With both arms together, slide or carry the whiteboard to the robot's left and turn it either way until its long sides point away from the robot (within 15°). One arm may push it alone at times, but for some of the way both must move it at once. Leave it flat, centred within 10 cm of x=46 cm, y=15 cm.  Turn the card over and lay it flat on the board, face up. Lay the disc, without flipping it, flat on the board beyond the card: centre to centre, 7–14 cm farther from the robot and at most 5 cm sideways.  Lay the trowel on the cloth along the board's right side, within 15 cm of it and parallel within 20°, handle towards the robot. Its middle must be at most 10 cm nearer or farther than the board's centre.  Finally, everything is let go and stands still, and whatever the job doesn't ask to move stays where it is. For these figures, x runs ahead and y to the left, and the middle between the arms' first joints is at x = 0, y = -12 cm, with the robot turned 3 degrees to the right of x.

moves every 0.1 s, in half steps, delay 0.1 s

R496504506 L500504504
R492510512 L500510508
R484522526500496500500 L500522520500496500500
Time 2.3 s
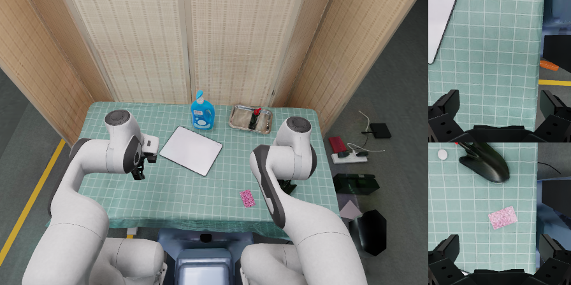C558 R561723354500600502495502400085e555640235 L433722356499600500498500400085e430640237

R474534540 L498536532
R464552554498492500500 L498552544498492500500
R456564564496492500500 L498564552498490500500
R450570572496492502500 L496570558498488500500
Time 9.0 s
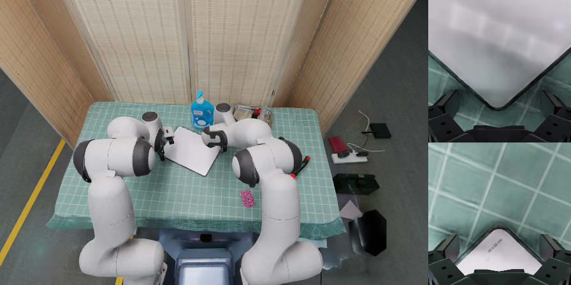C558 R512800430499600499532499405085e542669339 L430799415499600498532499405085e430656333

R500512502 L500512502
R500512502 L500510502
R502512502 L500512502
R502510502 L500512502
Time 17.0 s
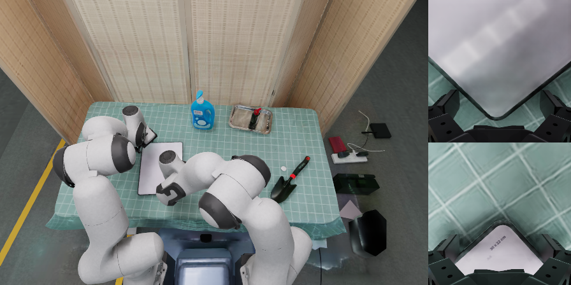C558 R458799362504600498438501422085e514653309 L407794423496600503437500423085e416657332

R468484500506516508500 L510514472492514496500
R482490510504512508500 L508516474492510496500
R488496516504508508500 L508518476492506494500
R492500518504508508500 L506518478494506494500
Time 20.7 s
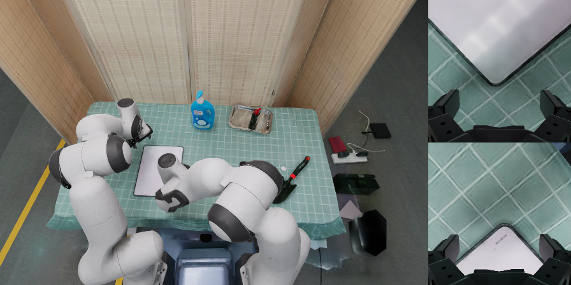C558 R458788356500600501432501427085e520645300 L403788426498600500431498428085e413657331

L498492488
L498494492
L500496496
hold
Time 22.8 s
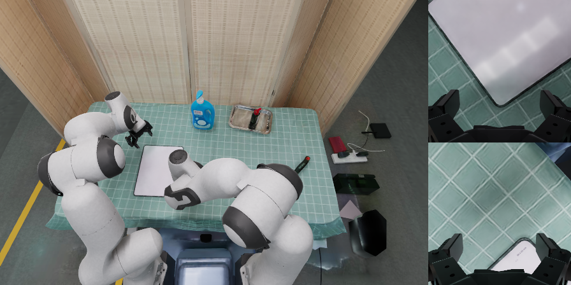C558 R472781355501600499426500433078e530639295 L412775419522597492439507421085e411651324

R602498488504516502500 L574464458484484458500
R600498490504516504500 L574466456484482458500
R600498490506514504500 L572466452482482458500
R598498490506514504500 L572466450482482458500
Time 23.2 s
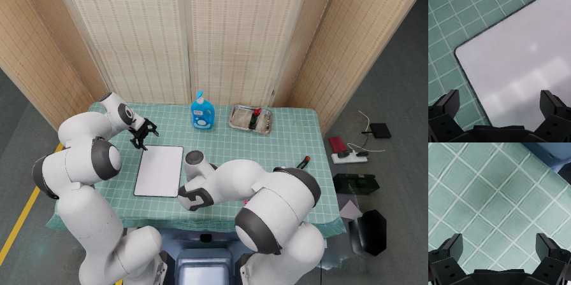C558 R489781353501600498419500441078e538636292 L426769413548587486450514414085e410650321

R600498490506512502500 L572464448482482458500
R600498492506512502500 L572464448484482458500
R600496494506510502500 L572466446484482458500
R600496494506510502500 L570466446482482460500
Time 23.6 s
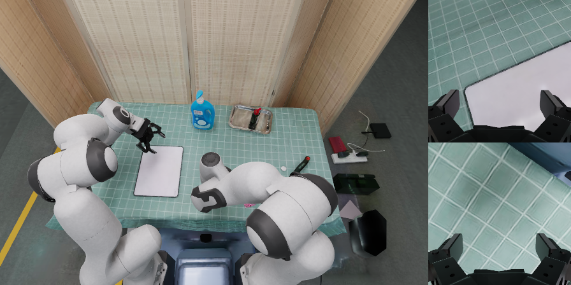C558 R501782351501600497415500448078e544634289 L437764407566574485461516409085e408649320

R600496494506510502500 L570466444482482460500
R600498494508510502500 L570466444482482460500
R600498494508510502500 L572468444482482460500
R598498494508510502500 L572468444482482460500
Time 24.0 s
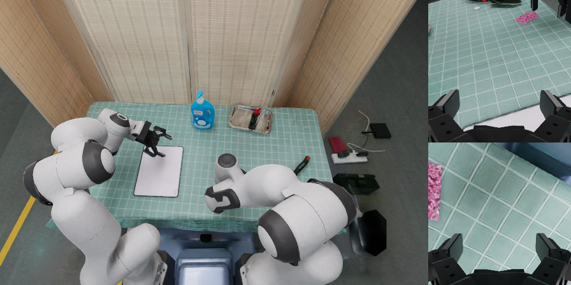C558 R518782350501600498410500456078e551632284 L450758400584553486475515404085e407648317

R598498492506510502500 L572468444482482460500
R598498494506510502500 L570468444482482458500
R596498494506510502500 L570468444482482458500
R568498498506504502500 L546480456486488472500
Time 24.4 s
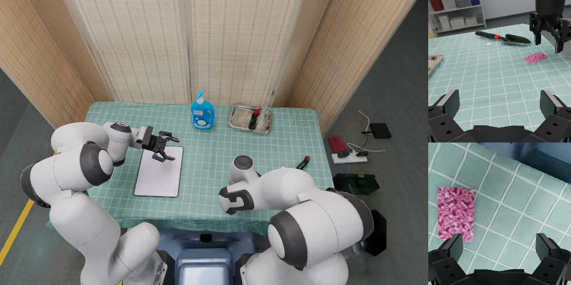C558 R531782349501600497407500463078e556632281 L461753394594533490486512402085e407647316

R556506498508502502500 L542484458486488476500
R546512500508502502500 L538482464488490476500
R546516498506500502500 L540480464488490476500
R536514500 L528488470490492484500
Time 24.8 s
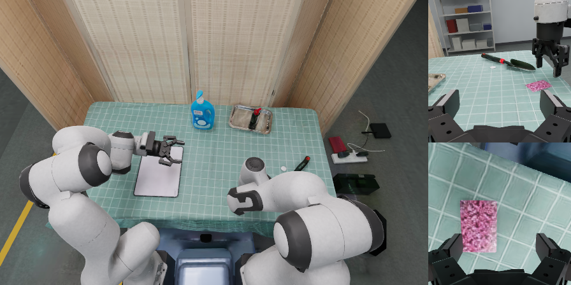C558 R540782348501600498405500467078e559632279 L468749389598518495493508401085e406647315

R530518504506498500500 L524492472492494486500
R526520506506498500500 L520492476492494488500
R524524506 L520492476492494488500
R524526506 L518494478494496488500
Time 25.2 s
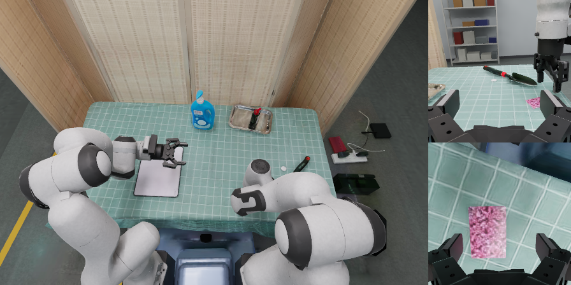C558 R544784347499600499405499469078e559632279 L473747386600509498498504400085e406646315

R522526506 L516494478494496490500
R518522506 L510496482494498494500
R518524506 L510498484494498494500
R516526508 L510498484494496492500
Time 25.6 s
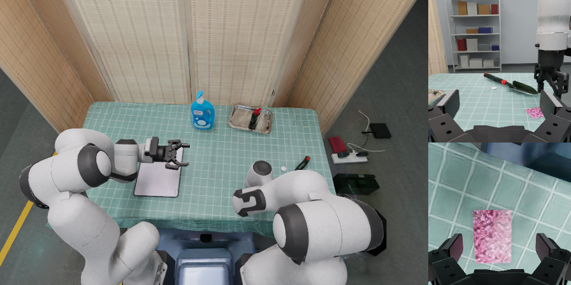C558 R546786347500600499405499469078e559632282 L475746385600504500500502400085e406646315

R516526508504498500500 L512496482494496492500
R514522506 L508500484496498494500
R510518506 L504502486
R508514506 L500502488
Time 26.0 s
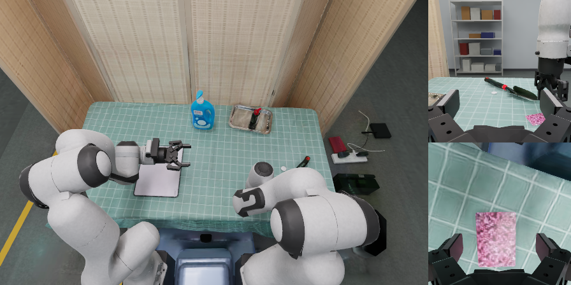C558 R547788347500600499405499470078e558632284 L477745384600501501501501400085e406646315

R506512508 L500502490
R504510508 L500504490
R504510508 L500504490
R504510508 L500504490
R504510508 L500504490
R504510508 L500504490
R504510506 L500504492
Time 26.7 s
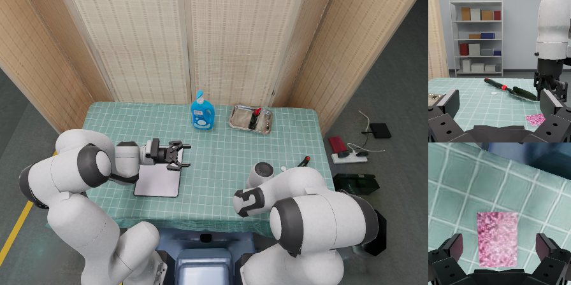C558 R548788347499600500405500469078e558632285 L477745383600501501501501400085e406646315

R502508502 L500502494
R500506502
hold
hold
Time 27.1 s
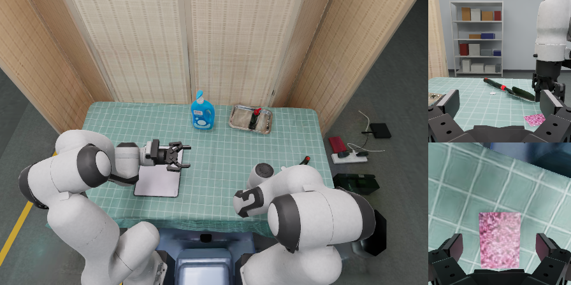C558 R548789347500600501405500469078e557633286 L477745383600501501501500400085e406646315

hold
hold
R498508502
R498516502
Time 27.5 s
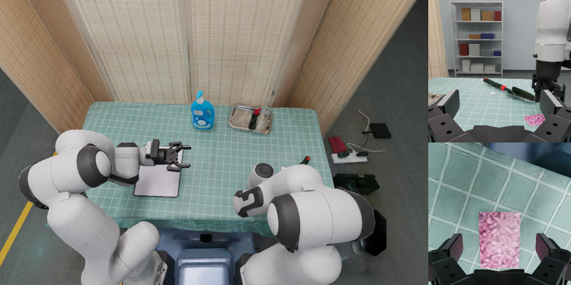C558 R548789348499600501405500469078e556633288 L477745383600501501501500400085e406646315

R500528500
R500536500
R502538500
R502532502
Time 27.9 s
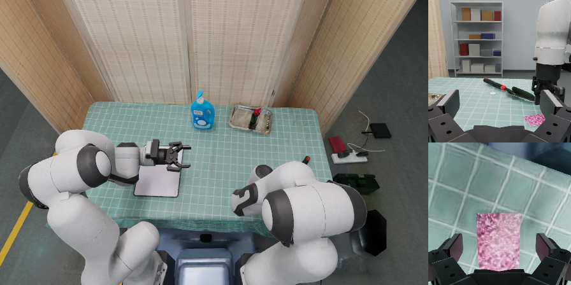C558 R548792347499600501405499469078e554634291 L477745383600501501501500400085e406646315

R498528504
R494524506
R494522508
R496520508
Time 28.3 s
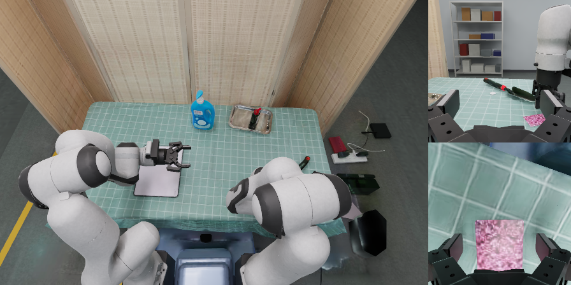C558 R548796347500600501405500469078e549636297 L477745383600501501501500400085e406646315

R498518508
R498516508
R498510508
R496506510
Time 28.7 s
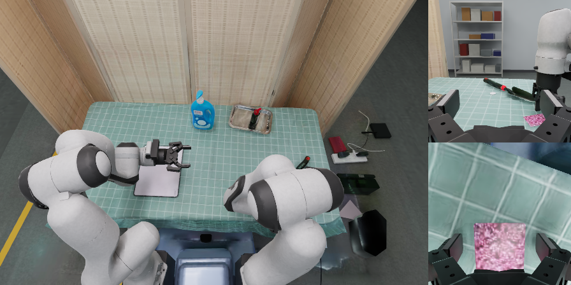C558 R548799347500600501405501469078e547637300 L477745383600501501501500400085e406646315

R494504510
R494502510
R494500508
R494500508
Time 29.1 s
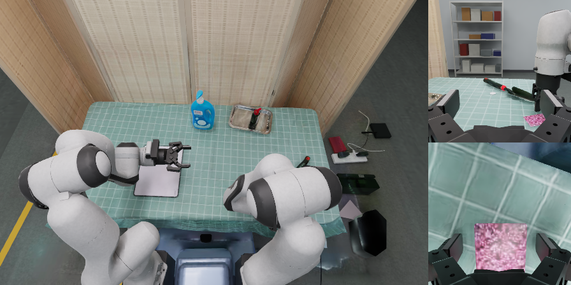C558 R548799347500600501405501468078e547637301 L477745383600501501501500400085e406646315

R494500508
R494500508
R494500508
R494500508
R496500506
R496502504
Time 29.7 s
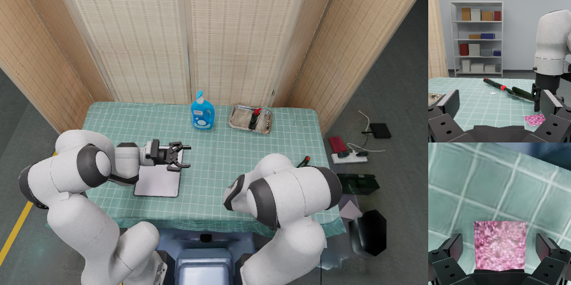C558 R548799348500600501405500468078e547637301 L477745383600501501501500400085e406646315

R498502500
hold
hold
hold
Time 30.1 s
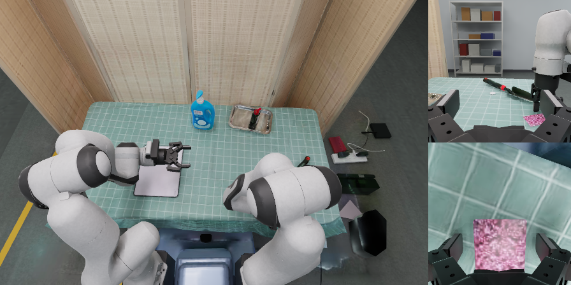C558 R548799348500600501405500468078e547638302 L477745383600501501501500400085e406646315

hold
R498500500498500500460
R498500500498500500460
R498500498498500500460
R498500498498500500460
